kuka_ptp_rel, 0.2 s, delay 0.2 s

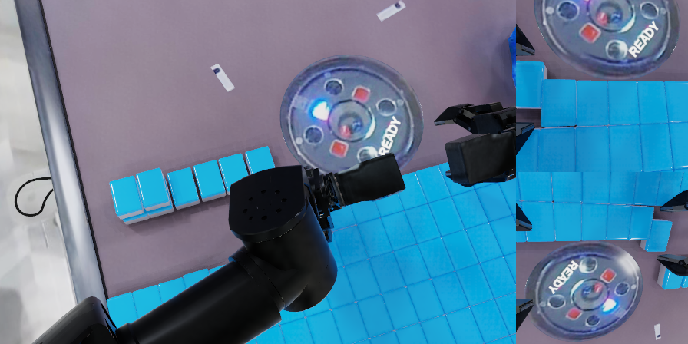R joints -21 -66 58 -106 3 18 29, 407 -275 100, 37 34 -86, 92 0 39, 65. L joints -32 7 -73 -83 -20 62 -43, 385 -75 45, 19 -27 -95, -98 -4 -18, 66. Camera 158 64 925, 32 -8 -94, -25 -97 0

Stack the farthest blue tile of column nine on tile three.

R: GRIP(65.8)
L: PTP_REL {A1 -0.22, A2 -0.13, A3 0.18, A4 0.54, A5 0.31, A6 -0.19, A7 -0.33}
L: GRIP(66.2)
